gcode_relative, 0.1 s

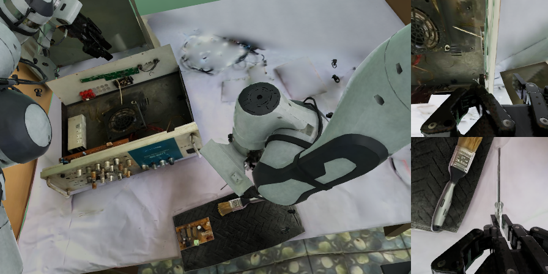R 357 -24 75, 12 8 -99, 83 54 14, 13. L 779 341 182, 4 -34 -94, 99 13 -1, 47. Camera 10 8 834, 51 8 -85, -12 -98 -16

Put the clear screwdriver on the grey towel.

T1 G91 G1 X-10.7 Y-1.7 Z0.4 A0.0 B0.2 C-3.1 S0.3
T2 G91 G1 X0.0 Y0.0 Z0.0 A0.0 B0.0 C0.0 S47.3
